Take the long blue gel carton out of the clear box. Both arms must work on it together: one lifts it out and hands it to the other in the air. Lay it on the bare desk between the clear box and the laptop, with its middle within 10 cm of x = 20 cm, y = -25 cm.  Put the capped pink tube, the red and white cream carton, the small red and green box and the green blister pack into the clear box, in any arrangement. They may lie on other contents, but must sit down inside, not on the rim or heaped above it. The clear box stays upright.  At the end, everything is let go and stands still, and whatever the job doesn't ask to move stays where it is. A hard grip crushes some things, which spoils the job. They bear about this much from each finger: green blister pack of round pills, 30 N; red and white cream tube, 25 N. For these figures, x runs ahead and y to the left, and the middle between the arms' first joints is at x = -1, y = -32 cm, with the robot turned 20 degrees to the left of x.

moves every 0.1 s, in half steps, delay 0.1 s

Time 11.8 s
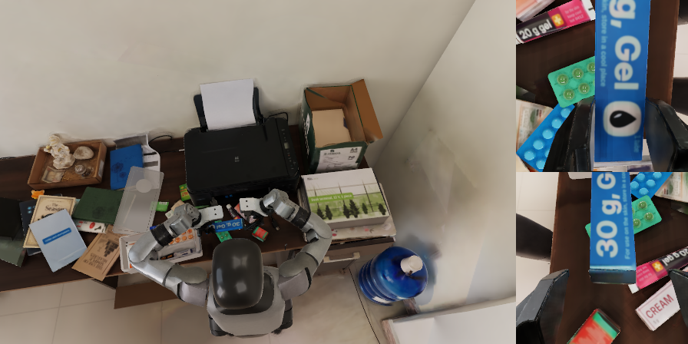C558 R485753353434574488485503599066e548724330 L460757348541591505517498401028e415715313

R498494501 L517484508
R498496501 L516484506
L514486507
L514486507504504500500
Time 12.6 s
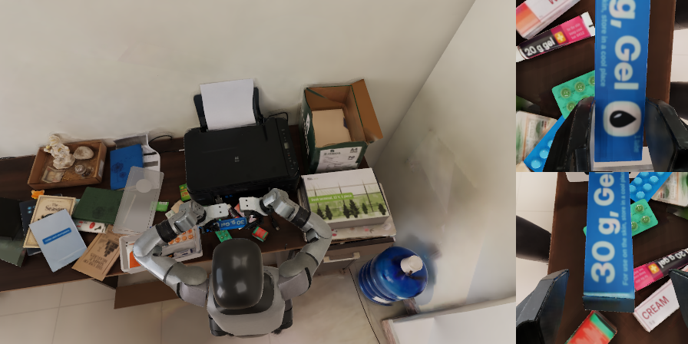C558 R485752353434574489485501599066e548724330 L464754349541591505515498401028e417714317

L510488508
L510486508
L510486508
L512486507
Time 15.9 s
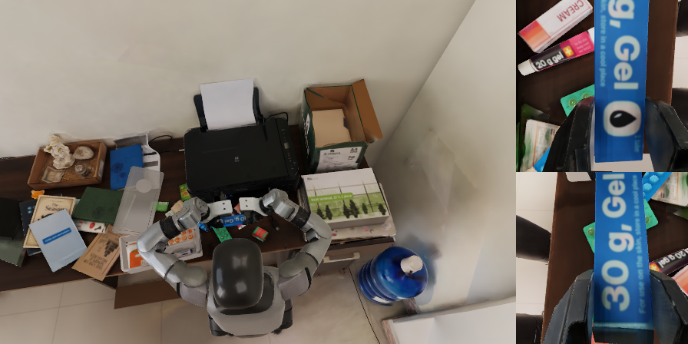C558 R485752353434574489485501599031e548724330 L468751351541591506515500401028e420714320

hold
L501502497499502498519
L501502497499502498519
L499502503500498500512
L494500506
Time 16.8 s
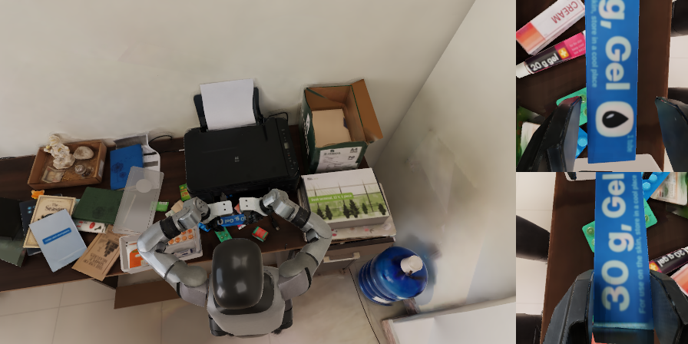C558 R485752353434575490486501599031e548724330 L468751350541591504514499401047e420713320

L473444498
L479454497
L494482494
L501500494
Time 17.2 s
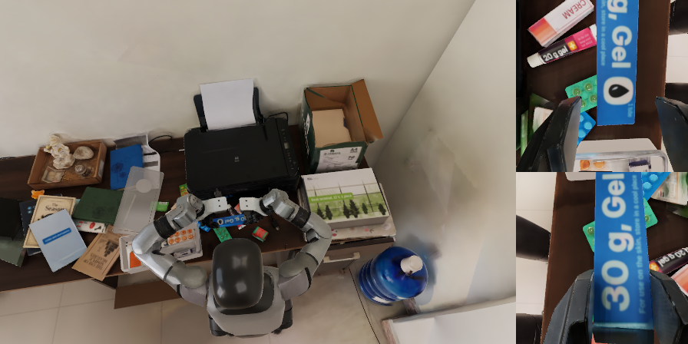C558 R485752353434575490486501599031e548724330 L464744350541591506515500401047e418709318

hold
hold
R501498502499500503490e502502499
R504498502499504506490e506508494
R512494504497510509490e512514485
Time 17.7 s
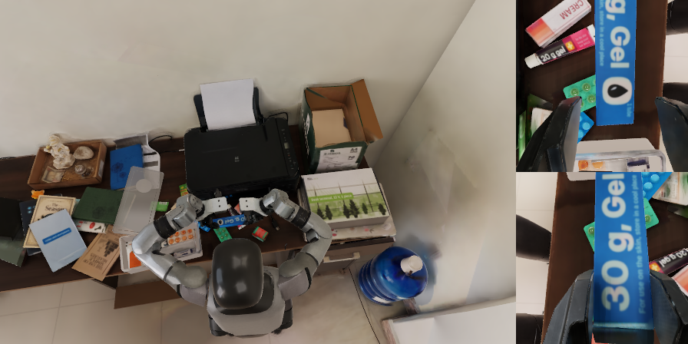C558 R485752353434574489486502599031e548724330 L464744350541591505514499401047e418709318

R522490508497516514490e516522478
R530486509496522517490e523526469
R539484513495526518490e526528462
R552484514496530519490e527528454
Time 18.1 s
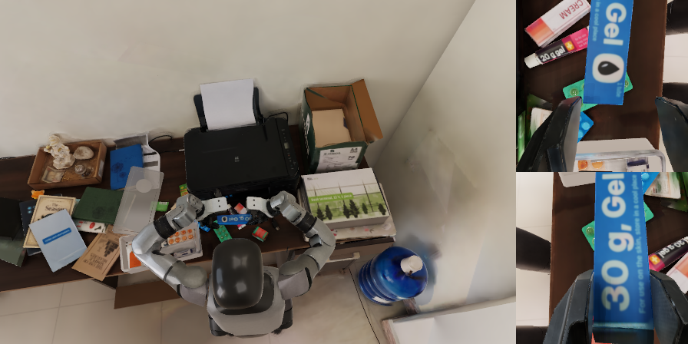C558 R489752354427568494496505600031e552728325 L464744350541591505514499401047e418709318

R565486516497536518490e531528445
R578486514500540514490e531526437
R587486510502542511490e532520435
R599488506502544506490e530514428
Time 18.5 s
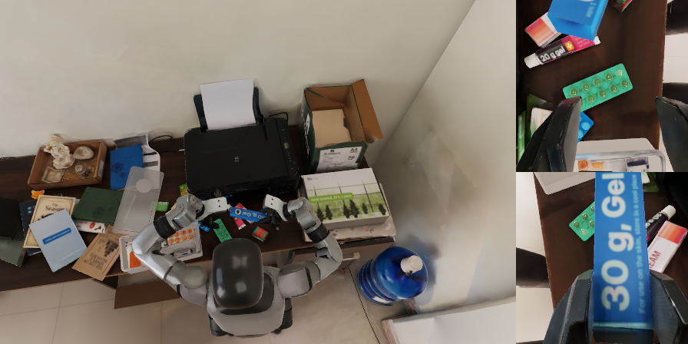C558 R502752355421561508518510598031e557734314 L464744350541591505514499401047e418709318

R604490500503544501490e529508427
R608490495504544495490e525502427
R608490487503542491490e523496428
R604488481504540488490e520490430
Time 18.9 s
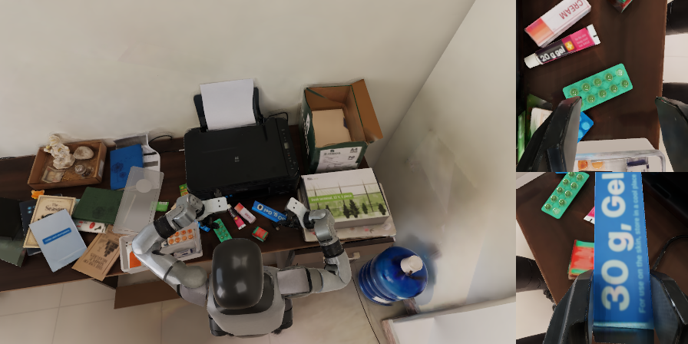C558 R521752354426561529544511589031e562735301 L464744350541591505514499401047e418709318

R598486475503536486490e517484434
R587486473502532485490e513482442
R576486475503526482490e509482451
R561486477502522485490e507482460
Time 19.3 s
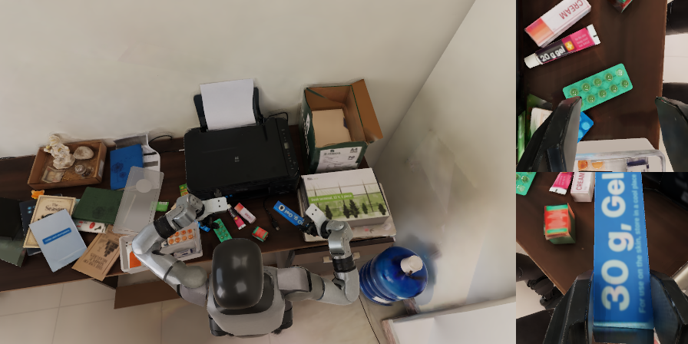C558 R538751350439567544563506577031e565733289 L464744350541591505514499401047e418709318

R547490481501516487490e505484471
R527492487500510493490e503490482
R512496492500504496490e502494492
R506500494
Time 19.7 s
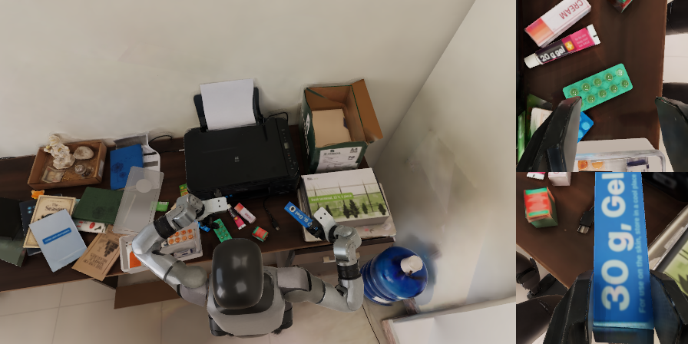C558 R545749347448569550570501572031e566731285 L464744350541591505514499401047e418709318

R504504495
R502504496
R502504496
R502504496
R502504496
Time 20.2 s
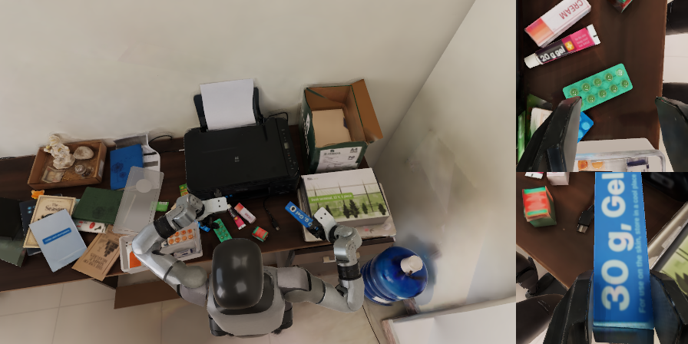C558 R545748347449570550570501571031e566731284 L464744350541591505514499401047e418709318

hold
hold
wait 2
L505500504502504499500e502500503
L516504511501508497500e510502512
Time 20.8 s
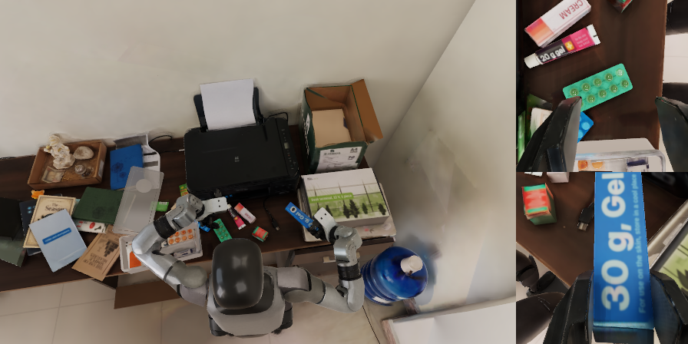C558 R545749346449570549570501571031e566731284 L465744350541591505514499401047e418709319

L533512522500516496500e521506525
L547524529499524498500e532508539
L556534535500532500500e544508546
L563544538503538505500e556508550
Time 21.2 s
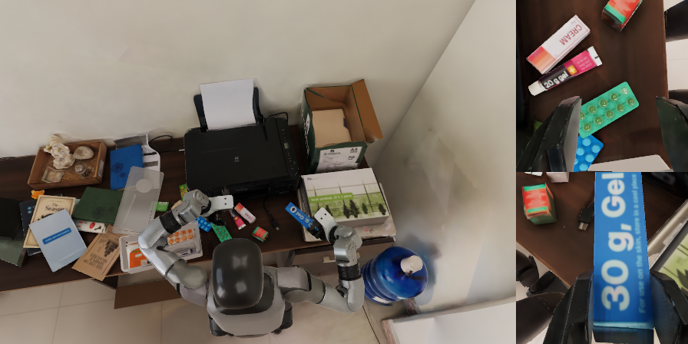C558 R545749346449570549570501571031e566731284 L472745353545589500502499400047e423710323

L563552538505544511500e566506551
L560560535510548520500e574502548
L549566532515552526500e579498542
L537568528516554532500e583496533
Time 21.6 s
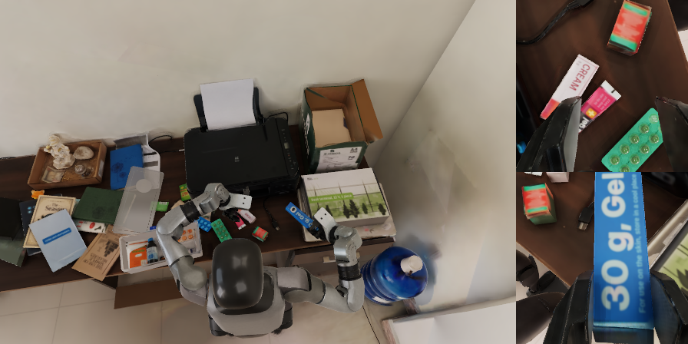C558 R545749346449570549570501571031e566731284 L485753359540591491473502404047e435711332

L527562528519556538500e583494525
L514554529521554541500e580492517
L504544528521550541500e571492511
L494532528520542539500e560492504
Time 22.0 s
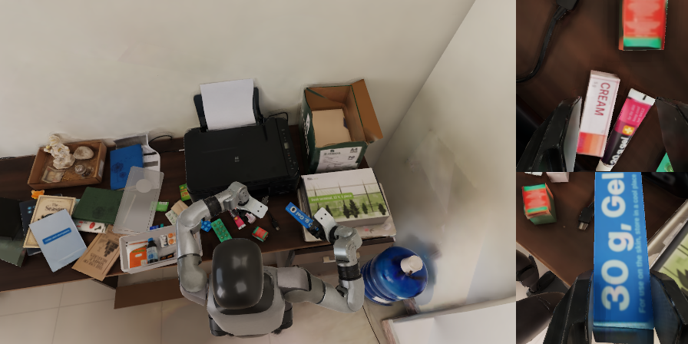C558 R545749346449570549570501571031e566731284 L493763362518598492441504419047e449711337

L487520525518532531500e543494501
L487510520514520522500e526494500
L487504513509510513500e512496500
L491502508505504508500
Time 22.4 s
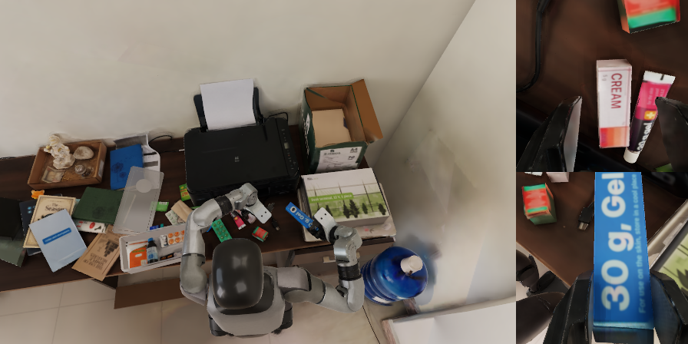C558 R545749346449570549570501571031e566731284 L493767365503600498427501432047e457710337

L493500507503502505500
L493500504
L493500504
L495500503
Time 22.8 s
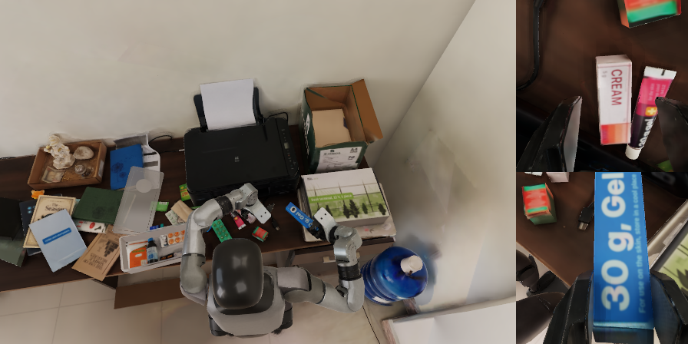C558 R545749346449570549570501571031e566731284 L492767366501600499426500433047e457710337

hold
hold
hold
hold
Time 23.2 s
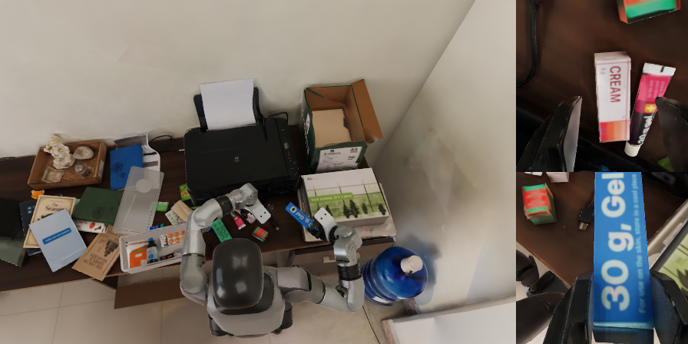C558 R545749346449570549570501571031e566731284 L492767366500600499426500433047e457710337

L501510502500496500494
L502522503500494500494
L500532504500492500500
L497536507500492500500
L497536507500492500500
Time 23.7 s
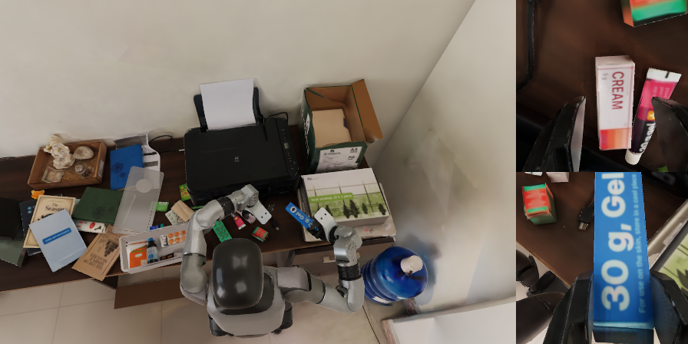C558 R545749346449570549570501571031e566731284 L492770366500600499428499431042e459712337

L497536507500494500500
L499532506500494500500
L498532504
L497534502
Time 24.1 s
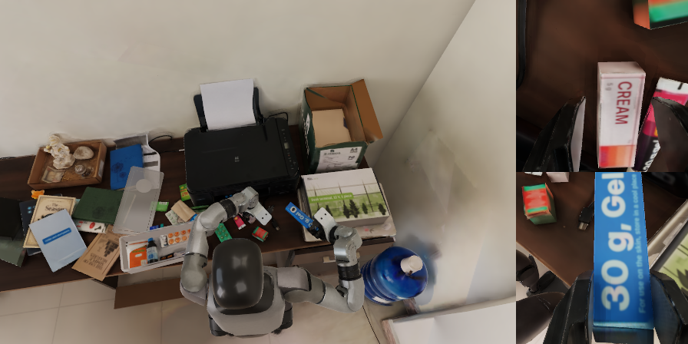C558 R545749346449570549570501571031e566731284 L492776367500600499430499428042e461716337

L496536500
L498524501
L498516501
L497512499
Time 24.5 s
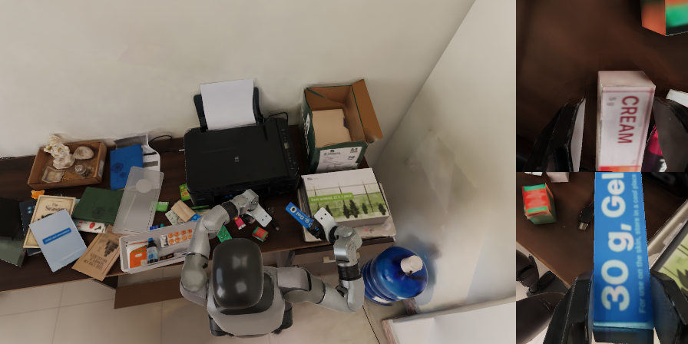C558 R545749346449570549570501571031e566731284 L492781367500600499431500428042e462719336

L496510498500500500494
L498508497500500500494
L498506497498500501488
L498506497498500501488
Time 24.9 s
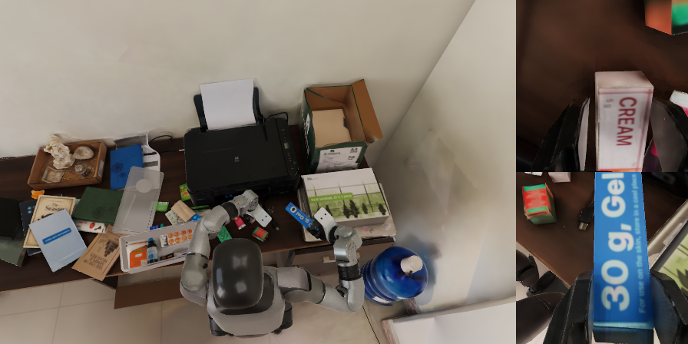C558 R545749346449570549570501571031e566731284 L492781368500600500431500428034e462720336

L498506497498500501493
L498506497498500501494
L498504497498500501494
L498456497498500501504
L498408497
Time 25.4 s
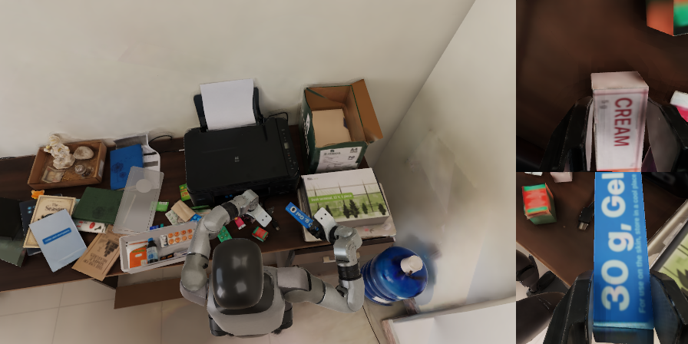C558 R545749346449570549570501571031e566731284 L492781368500600500431500428031e462718336

L481376489
L469376474498502494500
L479422475497502495500
L506464480497504495500
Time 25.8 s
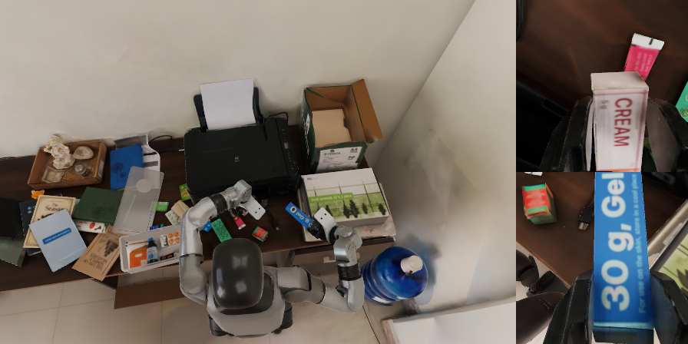C558 R545749346449570549570501571031e566731284 L484763368497600501432499426031e453707337

L518486491498504494500
L514486500501502494500
L513486501501502494500
L514486503501500494500
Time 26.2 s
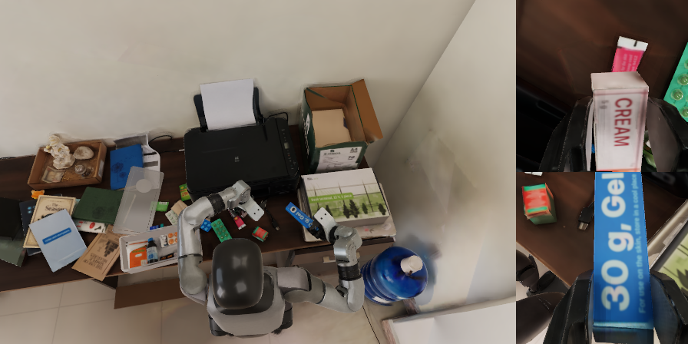C558 R545749346449570549570501571031e566731284 L484761365497600499431497428031e451705337

L511488502
L507492503
L503496501
hold
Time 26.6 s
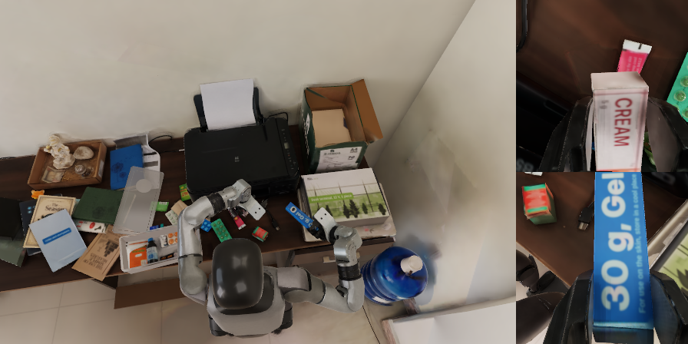C558 R545749346449570549570501571031e566731284 L486760366499600500431499428031e451705337

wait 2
L496500500500498500500e494500499
L481500503502492499500e485498498
L461502506501484497500e468498494
L441504507501474497500e454498491
L424508504499468498500e444498486
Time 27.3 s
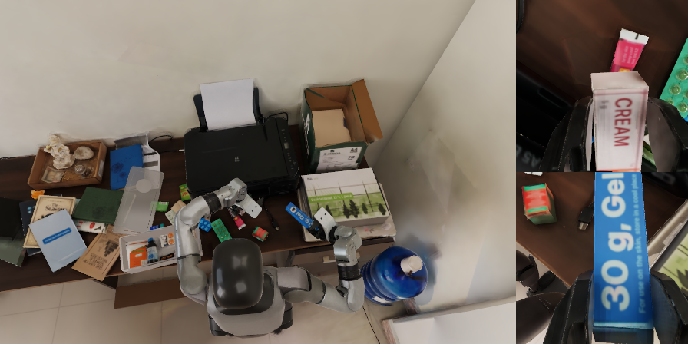C558 R545749346449570549570501571031e566731284 L481759367500600500436501423031e447704336

L409510499499462498500e434498478
L395512491497456499500e427498471
L387516480496452500500e424498463
L382518469496450500500e425498453
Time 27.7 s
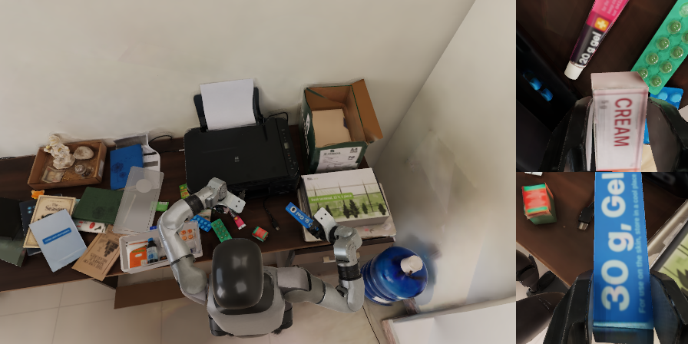C558 R545749346449570549570501571031e566731284 L464758367503600501458502409031e435703332

L384518456497450502500e427498445
L387518446495450503500e434498438
L396518438495452503500e442498435
L406518435495454503500e451498434
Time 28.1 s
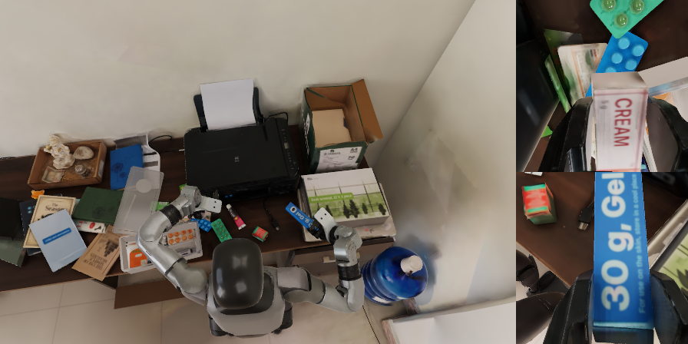C558 R545749346449570549570501571031e566731284 L443759361503600502490502401031e422702321

L418518431493458504500e459498436
L432518432493464504500e470498443
L445516440493470504500e478498450
L460516449492478503500e485500462
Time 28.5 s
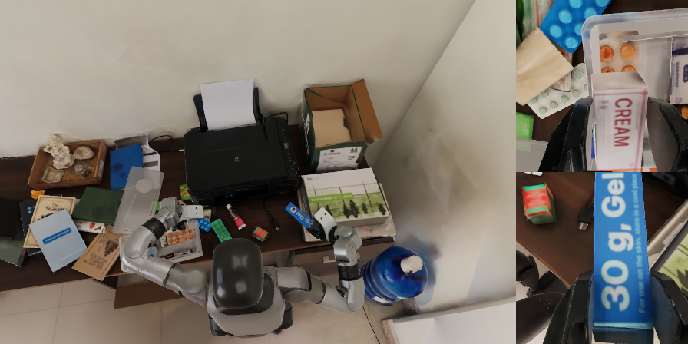C558 R545749346449570549570501571031e566731284 L429760351501600502516502401031e415701310

L475516464492486503500e490502478
L488514477494492502500e496502491
L493512485
L495510489
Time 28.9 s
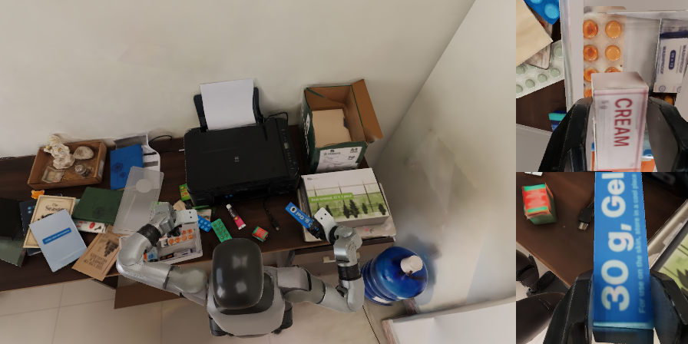C558 R545749346449570549570501571031e566731284 L425760346500600501524501403031e413701306

L495510489
L496510491
L495510489
L496510493
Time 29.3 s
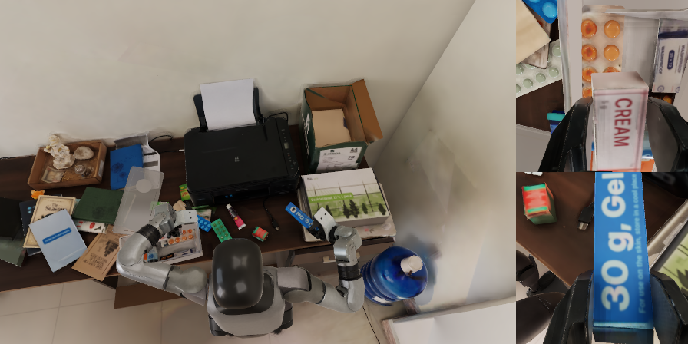C558 R545749346449570549570501571031e566731284 L425761346500600500524500403031e413701306

L497506495
L498504497
hold
hold
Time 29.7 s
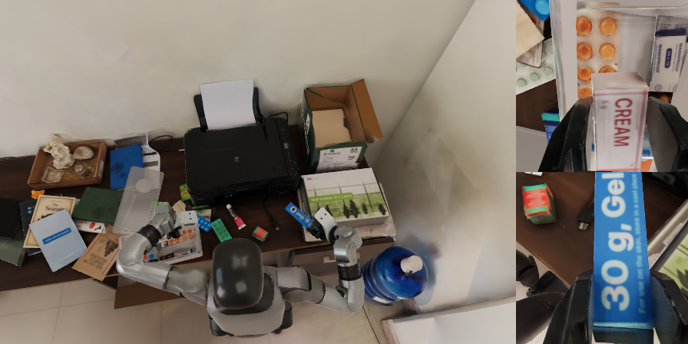C558 R545749346449570549570501571031e566731284 L424762345500600499524499403031e413701306

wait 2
L500512500
L500524500
L500532500
L501532502
L501532502
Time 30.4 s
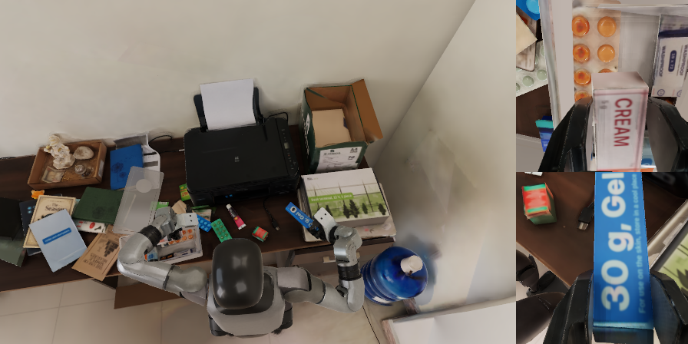C558 R545749346449570549570501571031e566731284 L424766345500600499525499403031e413702307

L502532503
L501532502
L501532502
L501520502
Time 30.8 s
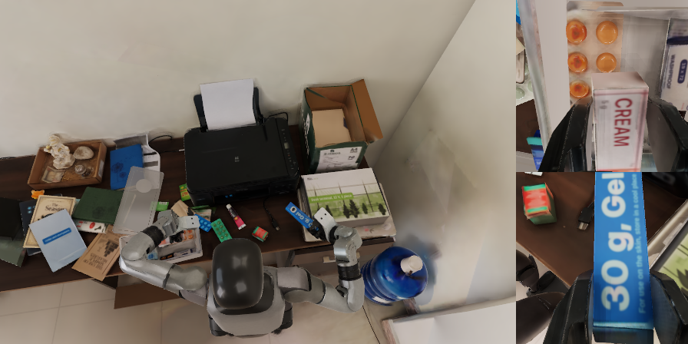C558 R545749346449570549570501571031e566731284 L424772345500600499524499403031e413704308

L501520502
L501524502
L500524500
L501516502
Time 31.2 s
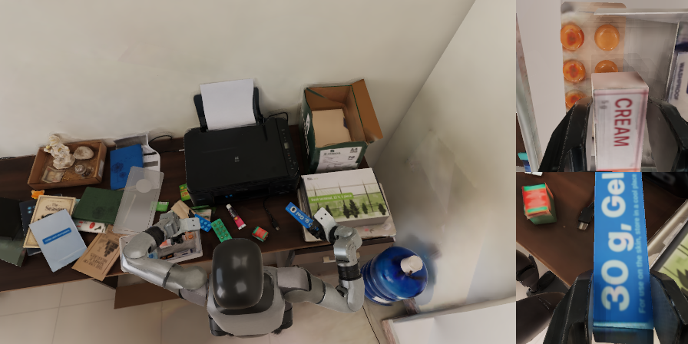C558 R545749346449570549570501571031e566731284 L424776345500600499524499403031e413706310

L501510502
L501506502501502502514
L500504500500502500507
hold
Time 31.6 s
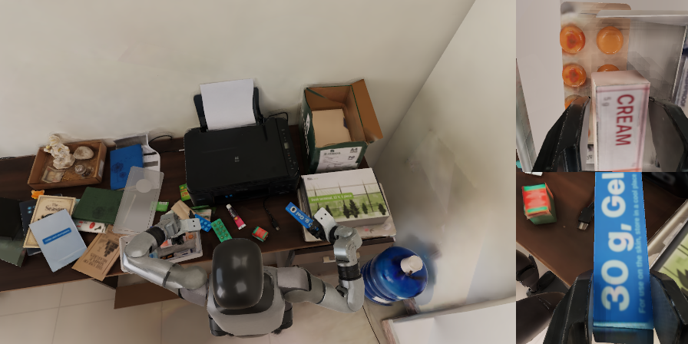C558 R545749346449570549570501571031e566731284 L424778345500600499524500403038e414707310

hold
hold
hold
hold
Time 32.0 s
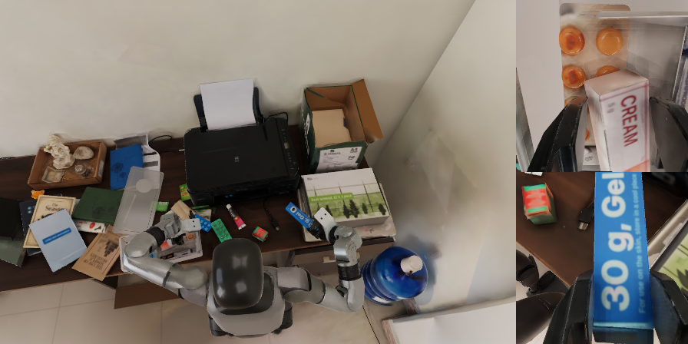C558 R545749346449570549570501571031e566731284 L424778345500600500524500403038e413707310

L500454500
L500410500
L515412502
L534440504
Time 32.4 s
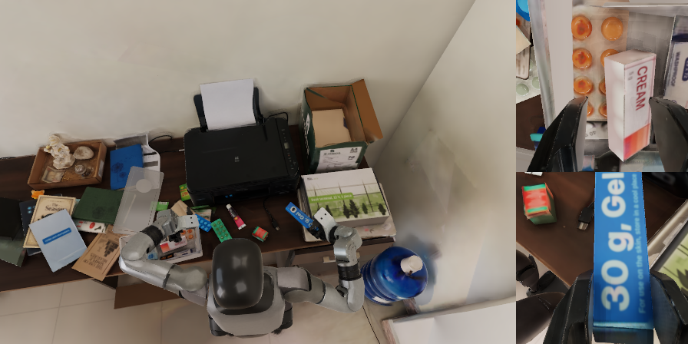C558 R545749346449570549570501571031e566731284 L424769345500600499525500403038e413704308

L530470507
L517484508
L509492506
L507492507
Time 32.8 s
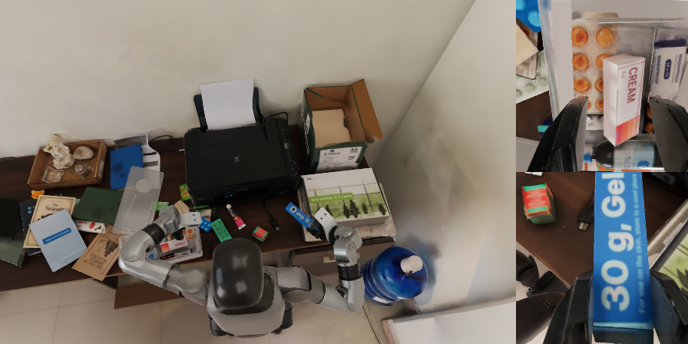C558 R545749346449570549570501571031e566731284 L427764345499600498524498403038e414702308

L507492507
L507492507
L504492507
L502496503
